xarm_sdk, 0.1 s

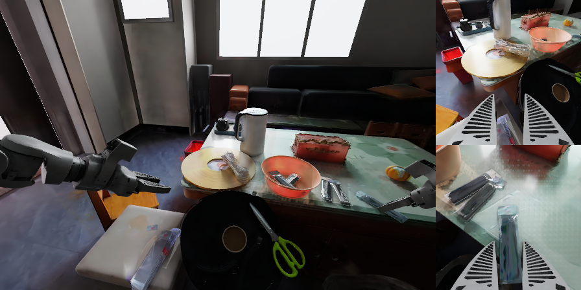R 520 -618 20, 44 18 -88, 38 -93 0, 53. L 495 215 142, 56 -52 -65, -69 -73 0, 56. Base. Camera 31 23 531, 89 0 -45, 0 -100 0
right.set_servo_cartesian([519.8, -618.2, 20.3, 179.9, -28.4, 22.1])
right.set_gripper_position(379)
left.set_servo_cartesian([495.2, 214.8, 142.4, -179.8, -49.8, -43.4])
left.set_gripper_position(399)
base.move(0.0, 0.0, 0.0)

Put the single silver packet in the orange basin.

right.set_servo_cartesian([519.8, -618.2, 20.3, 179.9, -28.4, 22.2])
right.set_gripper_position(368)
left.set_servo_cartesian([495.1, 214.7, 142.3, -179.8, -49.8, -43.4])
left.set_gripper_position(411)
